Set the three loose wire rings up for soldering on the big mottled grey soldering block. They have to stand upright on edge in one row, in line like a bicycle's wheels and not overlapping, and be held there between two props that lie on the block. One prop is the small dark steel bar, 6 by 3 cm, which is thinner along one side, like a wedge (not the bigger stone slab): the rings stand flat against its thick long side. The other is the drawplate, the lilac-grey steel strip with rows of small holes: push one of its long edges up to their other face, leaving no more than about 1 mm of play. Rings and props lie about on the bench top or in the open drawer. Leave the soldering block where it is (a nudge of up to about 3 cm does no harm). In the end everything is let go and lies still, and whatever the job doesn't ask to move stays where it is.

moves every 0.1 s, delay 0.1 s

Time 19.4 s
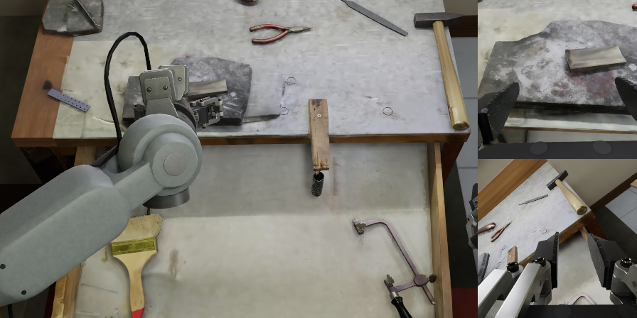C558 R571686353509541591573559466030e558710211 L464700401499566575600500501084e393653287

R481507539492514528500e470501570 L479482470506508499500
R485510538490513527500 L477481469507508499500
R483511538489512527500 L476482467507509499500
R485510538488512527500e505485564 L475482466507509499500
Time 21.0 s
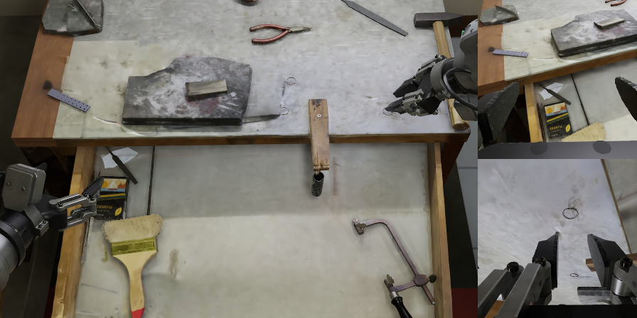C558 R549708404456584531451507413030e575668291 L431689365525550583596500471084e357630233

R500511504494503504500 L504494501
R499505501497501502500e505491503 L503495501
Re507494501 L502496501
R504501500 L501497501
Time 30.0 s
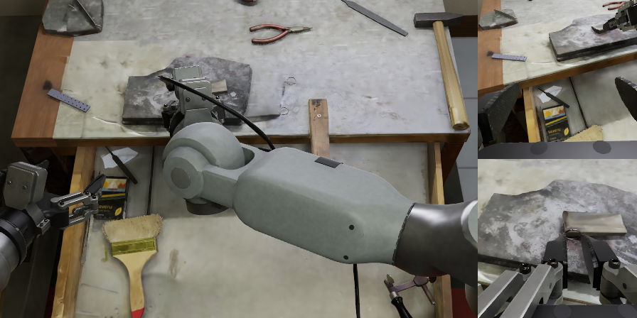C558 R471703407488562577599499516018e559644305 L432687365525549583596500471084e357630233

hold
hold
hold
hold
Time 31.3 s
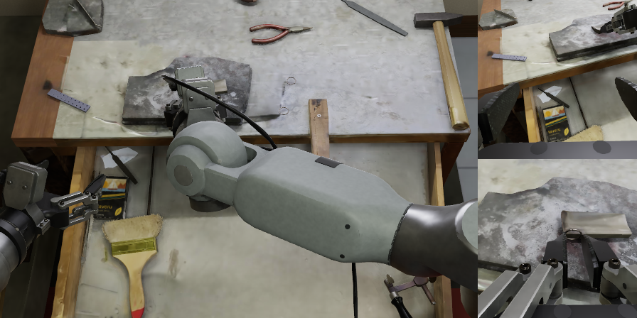C558 R471707410488562577599499516018e558645305 L432687365525549583596500471084e357630233

R500502501
hold
hold
hold
hold
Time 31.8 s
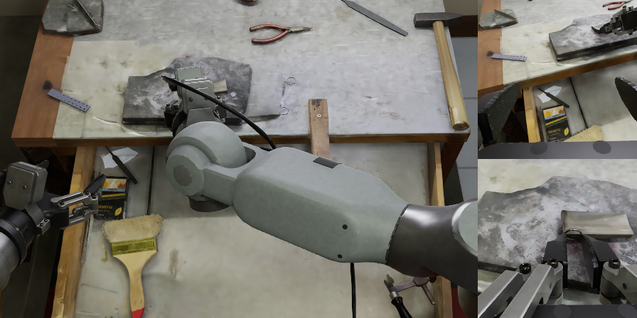C558 R471707410488562577599499516018e558646305 L432687365525549583596500471084e357630233

hold
hold
R500500500500499500514
hold
hold
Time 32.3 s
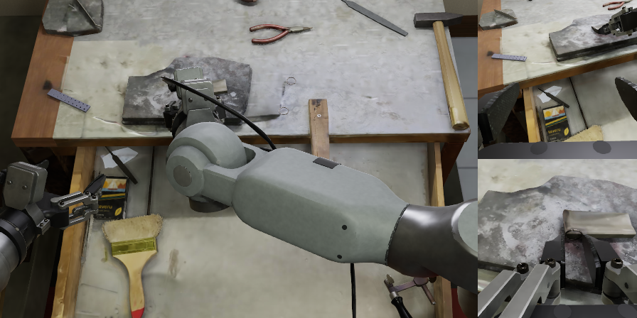C558 R471708410488562577599499516028e558646305 L432687365525549583596500471084e357630233

R501500499500500499494
R501500499500500499493
R500499500500500500493
hold
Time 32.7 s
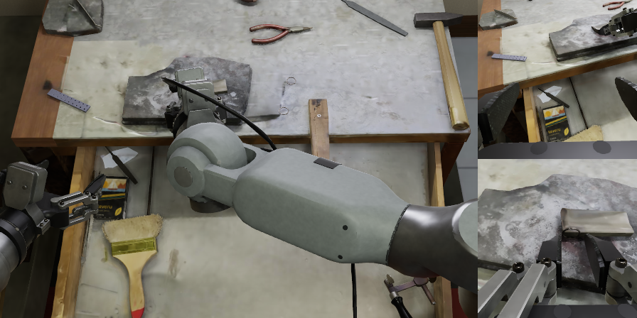C558 R471708410488562577599499516023e558646305 L432687365525549583596500471084e357630233

hold
hold
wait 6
R500499498
R501497496
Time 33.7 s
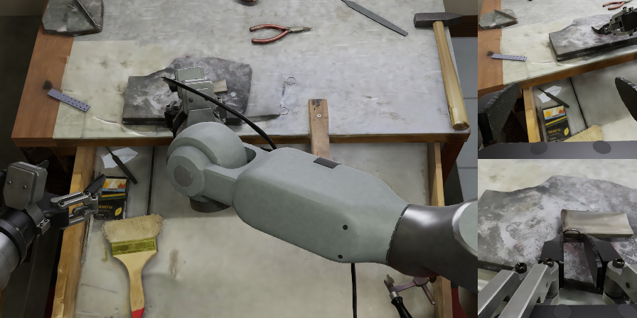C558 R471707410488562577599499516022e558645305 L432687365525549583596500471084e357630233

R502493492498503502500
R502491489496505504500
R506489491494510509500
R514491493492514512500
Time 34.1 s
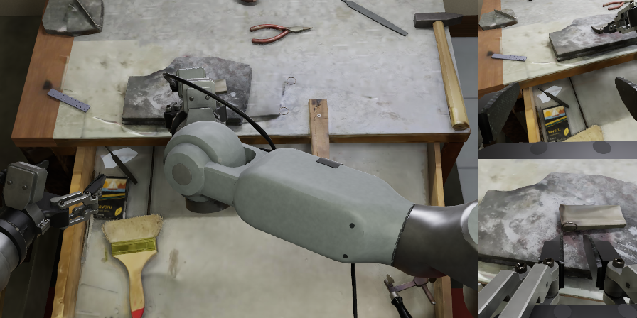C558 R472704406490566575599506508022e560646305 L432687365525549583596500471084e357630233

R518494497489518515507
R518497499487521517507
R519497502487522518505
R519498501487522518500
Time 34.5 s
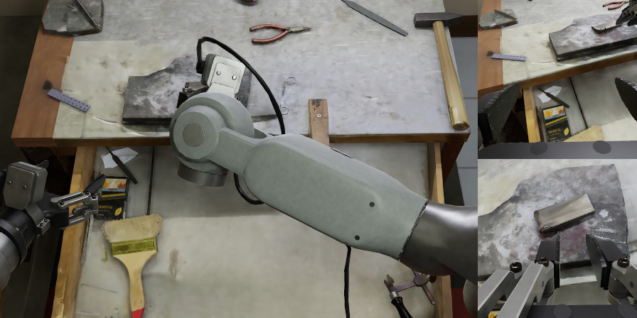C558 R480702405493576565593528478028e561648304 L432687365525549583596500471084e357630233

R519499502486522517500
R519499502486523517500
R519498503486523518500
R519500502486522518500
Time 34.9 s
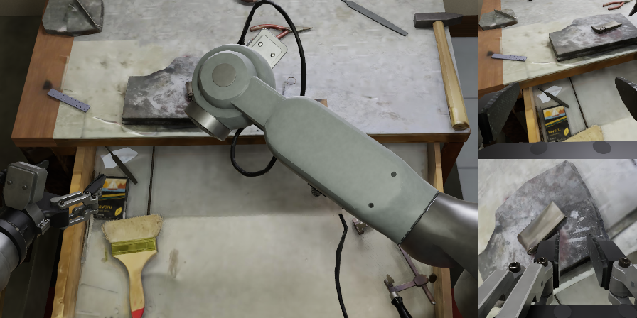C558 R486701404491585551571542444028e560649304 L432687365525549583596500471084e357630233

R521500503486523518500
R521501503486523518500
R521502503486523517500e505495501
R521503502486522517500e506496501
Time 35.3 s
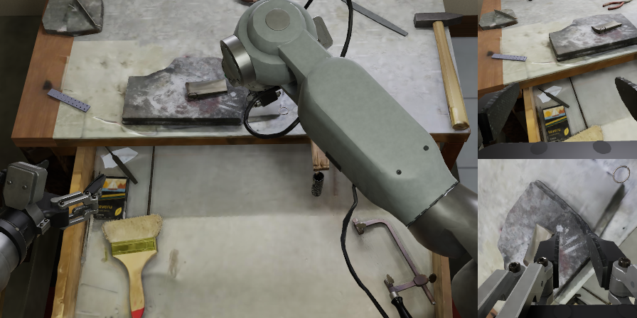C558 R493701404481591538537542417028e560650303 L432687365525549583596500471084e357630233

R523502504487522517500
R522504503486523518500
R520510502485523518500
R519511502485523517500
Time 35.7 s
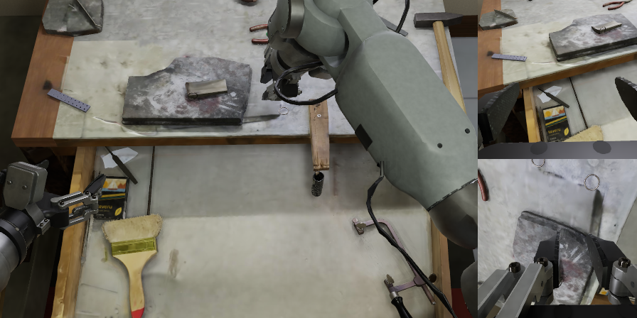C558 R500701406468590529498530405028e562650303 L432687365525549583596500471084e357630233

R517515501486522517500
R515517501487521517500e494519494
R511519500488518514500e490520494
R501518498490514513500
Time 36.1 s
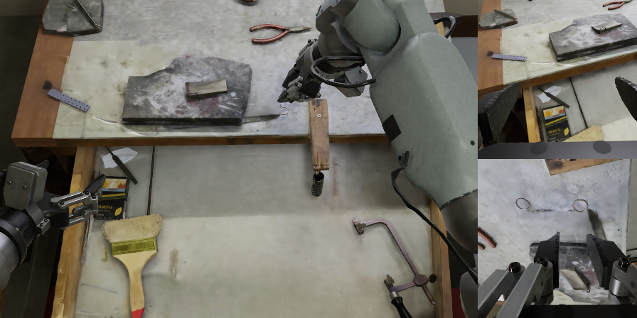C558 R507706407456586525465509407028e562655302 L432687365525549583596500471084e357630233

R499513498494508508500
R500511498496505504500
R500506499498503502500
R499503499e494503499
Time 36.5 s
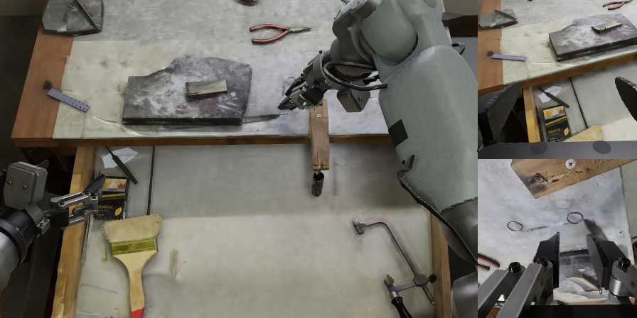C558 R507709407451584524457501410028e560658301 L432687365525549583596500471084e357630233

R499502499e494502500
R496501498
R498502498
R498502498
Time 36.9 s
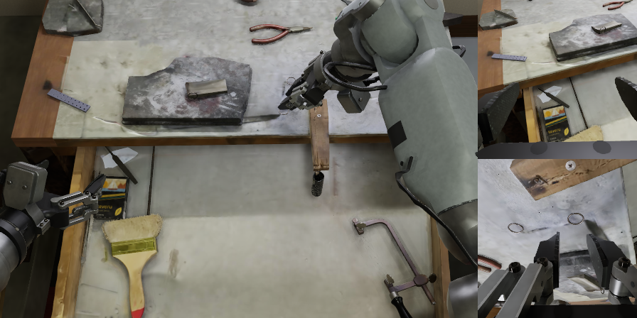C558 R506709407451584525456501410028e559659300 L432687365525549583596500471084e357630233

R499502499
hold
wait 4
R500504499
R501508499
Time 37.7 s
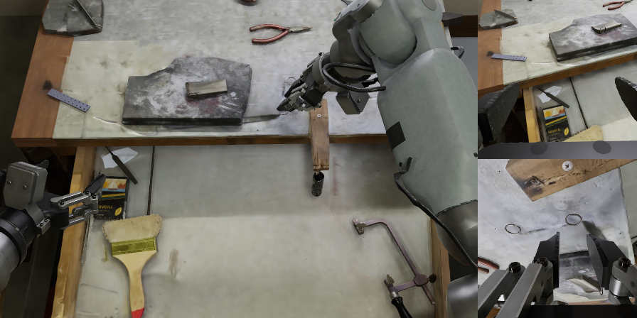C558 R506710406451584524457501410028e559659300 L432687365525549583596500471084e357630233

R501509499
R501507500
R501506500
R501506501
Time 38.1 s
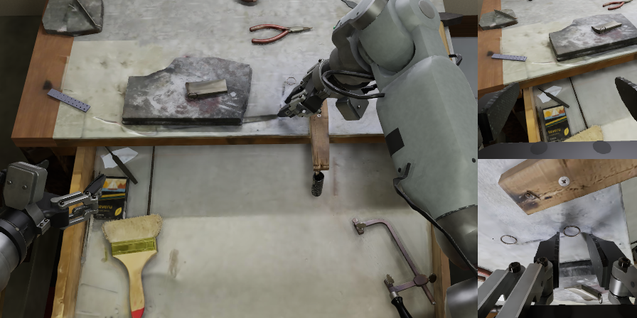C558 R506714406451584524457501410028e559661300 L432687365525549583596500471084e357630233

R501506501
R501505500500500500495
R501504500499500500495
R501504499499500500493
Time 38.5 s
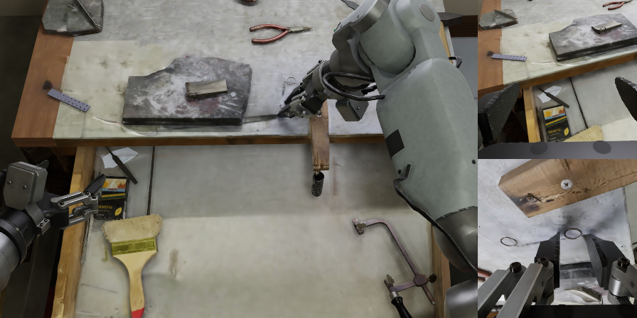C558 R506714406451584524457501410025e559661299 L432687365525549583596500471084e357630233

R502504499499501499493e496503499
R502504499500501499493e496504499
R501504500500501500493
R502504500499500500493
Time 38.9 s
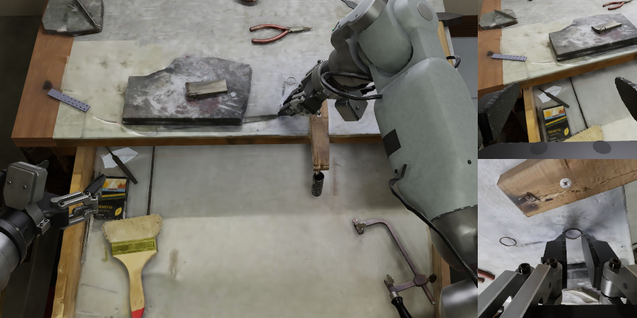C558 R506714406451584524457501410017e558661299 L432687365525549583596500471084e357630233

R503504500500500499494
R503504500500501499495
R503504499500501499495
R502503499500500500506
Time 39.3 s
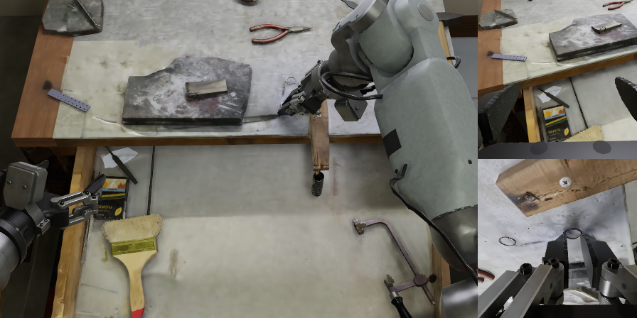C558 R506714406451584524457501410017e558661299 L432687365525549583596500471084e357630233

R502503499
R502504500
R502504500
R503503499
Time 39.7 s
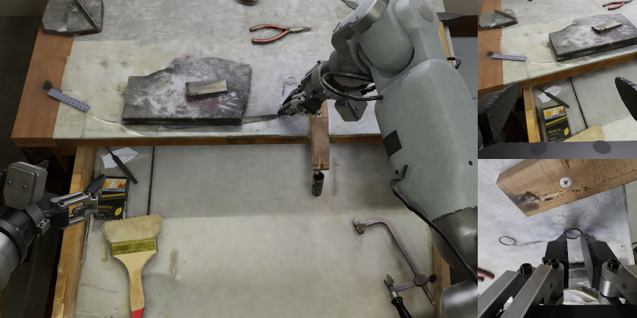C558 R506714406451583524458501409017e558661299 L432687365525549583596500471084e357630233

R503503499
R502504499
R502504499
R502503499
R502503499
R502503499
R502503499
R502503499
R502501499500500498500
R502499499500499498500
R501495499503494495500
R501490500505491492500
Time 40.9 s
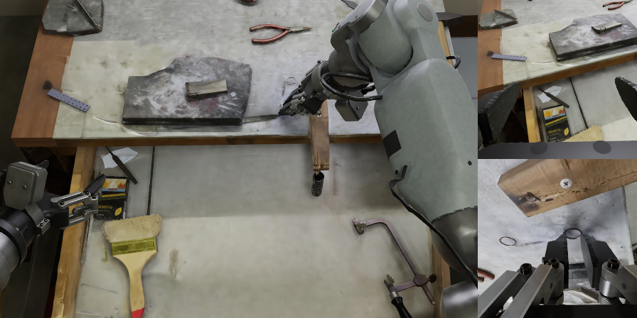C558 R506714406453585524460504408017e558661300 L432687365525549583596500471084e357630233

R499486500507488490500
R496482501509486490500
R494480502510485489500
R493481501510485489500
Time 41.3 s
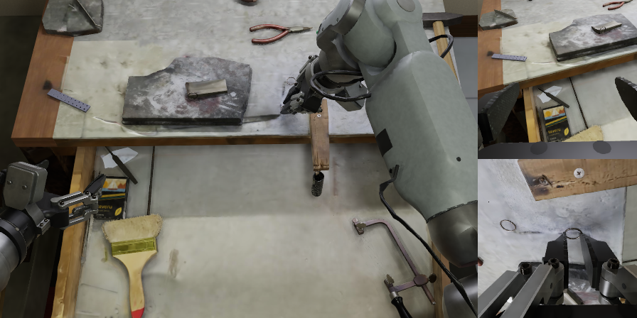C558 R507711405462589525479518404017e559659300 L432687365525549583596500471084e357630233

R491482501510486489500e509489503
R491483500510486489500e511488503
R492484501510485488500
R488484500510485489500
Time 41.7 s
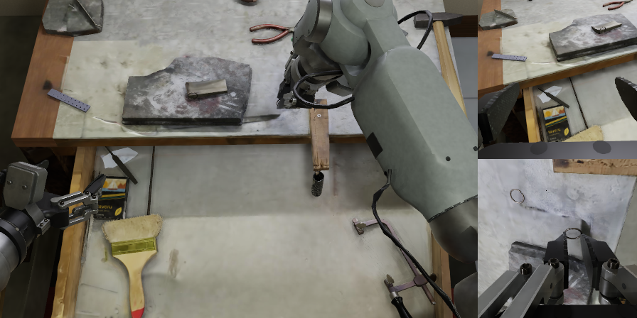C558 R505707405472591529502531405017e561656301 L432687365525549583596500471084e357630233

R487485499510485489500
R486486498509485489500
R487488499509485489500e508486504
R486488499509485490500e509484504
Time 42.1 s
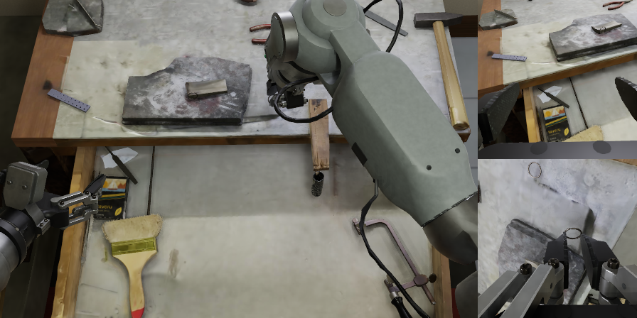C558 R500705404479591535527539412017e562654302 L432687365525549583596500471084e357630233

R488489499510485489500
R486490498510485489500
R484491498510485489500
R484491498510485489500e504486504
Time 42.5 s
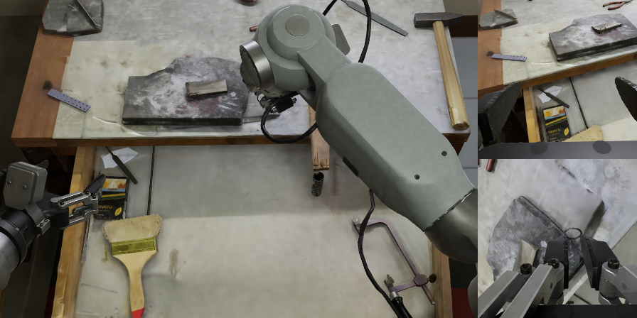C558 R497703404487589543550543425017e564650303 L432687365525549583596500471084e357630233

R485492498509485489500e505484504
R487492498509485488500
R486493498510486489500
R484494498509485489500
